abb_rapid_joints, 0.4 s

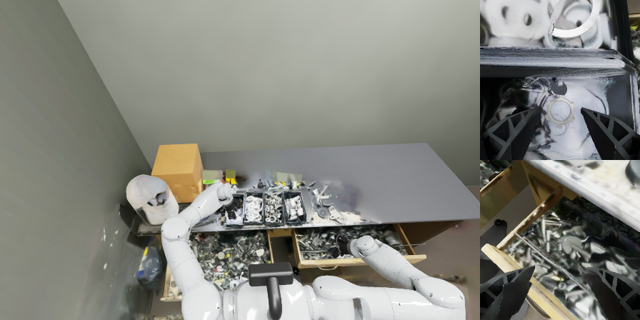R joints -57 14 12 -108 61 8 23, 290 -412 158, 39 31 -87, 62 -78 0, 63. L joints 3 -58 15 -69 -28 24 -62, 493 105 185, -3 -27 -96, -100 8 0, 48. Camera -76 76 1334, 65 -1 -76, -4 -100 -2
T_ROB_R: MoveAbsJ [-56.8,14.3,12.4,-107.8,61.0,7.5,22.7], vmax, fine, tool0;
T_ROB_R: g_MoveTo 62.7;
T_ROB_L: MoveAbsJ [3.4,-57.6,15.3,-69.5,-28.5,24.4,-61.8], vmax, fine, tool0;
T_ROB_L: g_MoveTo 47.7;

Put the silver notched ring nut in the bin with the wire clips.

T_ROB_R: g_MoveTo 62.9;
T_ROB_L: MoveAbsJ [1.3,-56.2,15.0,-71.1,-28.5,25.2,-63.7], vmax, fine, tool0;
T_ROB_L: g_MoveTo 49.9;
